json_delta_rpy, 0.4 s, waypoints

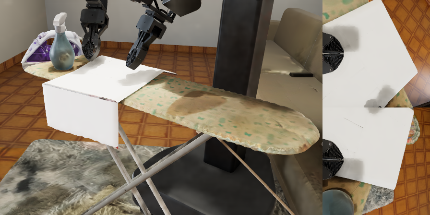R 300 -331 48, 45 22 -86, 43 -90 0, 0. L 277 -172 49, 46 -21 -86, -43 -90 0, 0. Camera 1006 416 336, -76 -49 -42, -56 83 4

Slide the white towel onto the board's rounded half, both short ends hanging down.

{"right": {"position": {"x": 1.4, "y": 0.5, "z": -18.5}, "rotation": {"roll": 0.0, "pitch": -0.1, "yaw": -0.1}}, "left": {"position": {"x": -0.2, "y": -0.2, "z": -18.2}, "rotation": {"roll": 0.1, "pitch": 0.0, "yaw": 0.0}}}
